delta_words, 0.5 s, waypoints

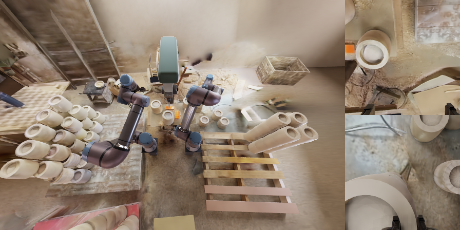R 405 1129 959, -1 100 -1, 1 -1 -100, 25. L -314 784 719, -3 88 48, -100 -2 -2, 88. Camera 1534, 0 86 51, 100 0 0

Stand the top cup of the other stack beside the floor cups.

R right 89 up 6 near 121 cw 7 close 25
